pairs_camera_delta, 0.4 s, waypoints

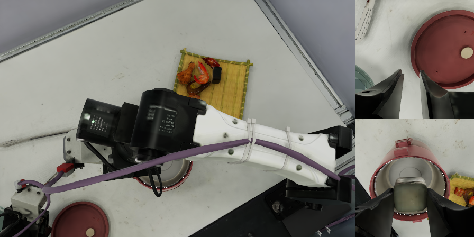R -73 74 559, -34 31 89, -15 -95 27, 40. L -319 258 650, 12 -15 98, 96 26 -7, 22. Camera 775, 1 -27 -96

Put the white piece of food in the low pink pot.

R: position x=+0 y=+7 z=+25 rotation rx=+0.0 ry=-0.1 rz=+0.0 grip=-7 | L: position x=+0 y=+0 z=+0 grip=-1
